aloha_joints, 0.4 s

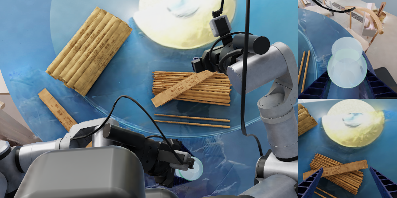R joints -23 -48 -8 -116 -53 93 -83, 441 -315 184, 53 16 -83, 28 -96 -1, 103. L joints -44 16 -65 -108 59 53 117, 130 -226 107, -26 -79 -56, -95 31 1, 61. Camera 96 -105 1084, 24 -2 -97, -9 -100 0
[-0.761, 0.286, -1.128, -1.883, 1.028, 0.920, 2.049, 0.59, -0.409, -0.840, -0.139, -2.021, -0.924, 1.630, -1.444, 1.00]

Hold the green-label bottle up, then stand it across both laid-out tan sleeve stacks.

[-0.792, 0.356, -1.029, -2.057, 1.005, 1.025, 1.884, 0.44, -0.409, -0.840, -0.139, -2.021, -0.924, 1.630, -1.444, 1.00]
